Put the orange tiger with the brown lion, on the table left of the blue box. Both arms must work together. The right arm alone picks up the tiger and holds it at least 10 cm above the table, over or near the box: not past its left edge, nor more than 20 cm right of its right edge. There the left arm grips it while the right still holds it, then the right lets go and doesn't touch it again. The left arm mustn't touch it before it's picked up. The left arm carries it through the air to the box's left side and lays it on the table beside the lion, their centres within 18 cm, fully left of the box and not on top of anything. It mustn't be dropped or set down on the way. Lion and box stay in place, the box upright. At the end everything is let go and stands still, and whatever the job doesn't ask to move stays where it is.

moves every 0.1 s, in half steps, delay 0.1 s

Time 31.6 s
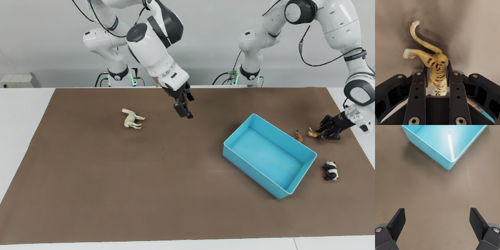C553 R511656387548588496493500400088e417583490 L668717398463593505489501401027e628595476

L500502496
L500502496500500500529
L500502498500500500529
L500502498500500500529
L500502500500500500519
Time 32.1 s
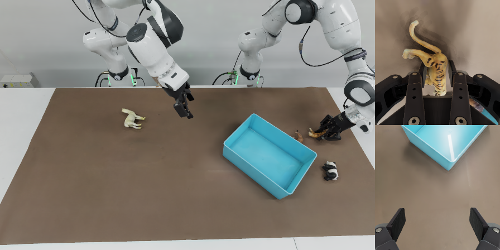C553 R511656387548588496493500400088e417583490 L668718397463593504489500401050e628596476

L500498502500500500506
L500496504
L500494504
L500494504
L498494504
L498496504
L498496504
L498496504
L502480502
L508466502
L518426500
L526394504
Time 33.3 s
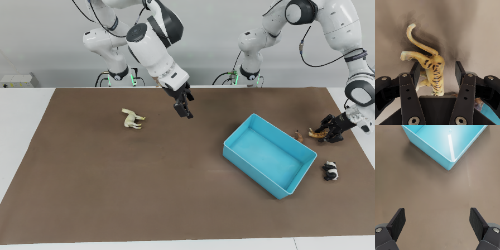C553 R511656387548588496493500400088e417583490 L669715396463593503489499401056e628595477

L528370508
L526360512
L518388516508500498500
L512420516510498496500
L506460516510498496500
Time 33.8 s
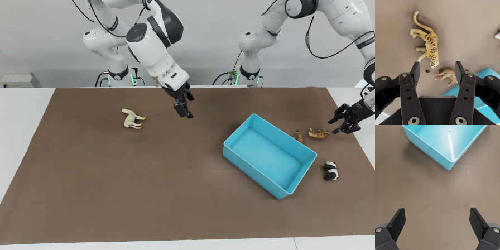C553 R511656387548588496493500400088e417583490 L673693395461592500488496401056e627592482

L504488516512498496500
L504500518512498496500
L504502518512498496500
L506502516512498496500
L506502516512496496500
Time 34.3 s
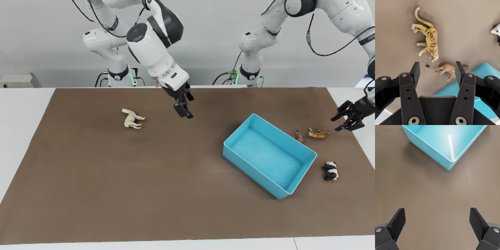C553 R511656387548588496493500400088e417583490 L673691395462592502488497401056e627591483

L504500510508498496500
L504500504
hold
hold
hold
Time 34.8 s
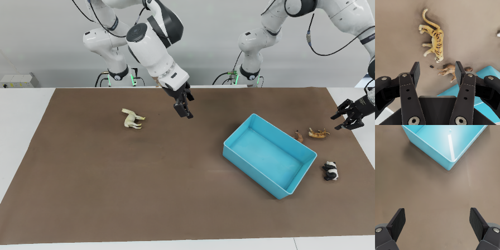C553 R511656387548588496493500400088e417583490 L674691397463593504489500401056e627591483

hold
hold
hold
hold
hold
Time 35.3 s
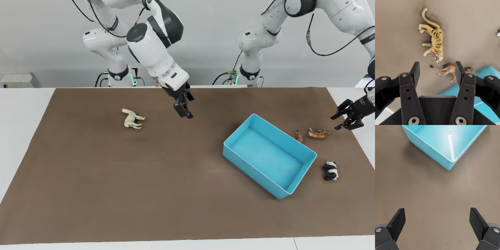C553 R511656387548588496493500400088e417583490 L674691397463593505489501401056e627591483

hold
hold
hold
hold
hold
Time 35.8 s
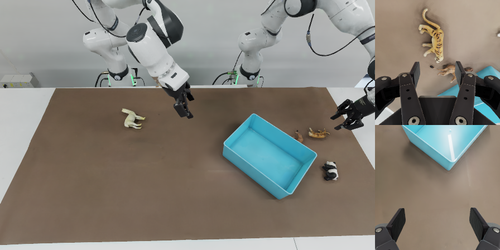C553 R511656387548588496493500400088e417583490 L674691397463593505489501401056e627591483

hold
hold
hold
hold
hold
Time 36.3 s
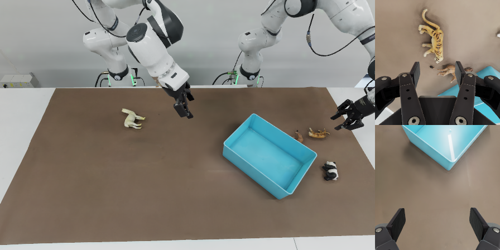C553 R511656387548588496493500400088e417583490 L674691397463593505489501401056e627591482

done
